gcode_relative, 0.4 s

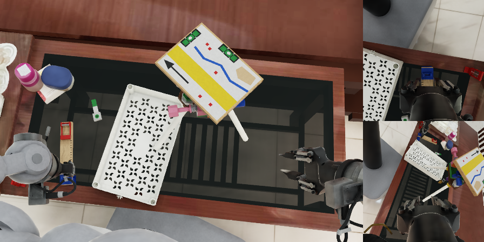R 367 -136 316, 10 53 -84, 74 53 42, 34. L 149 374 49, 7 4 -100, -49 87 0, 34. Camera 120 -5 1193, 26 12 -96, 43 -90 0

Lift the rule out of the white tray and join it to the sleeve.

T1 G91 G1 X0.0 Y0.0 Z0.0 A0.0 B0.0 C0.0 S33.8
T2 G91 G1 X-0.2 Y0.3 Z-11.3 A0.0 B0.0 C0.0 S0.0
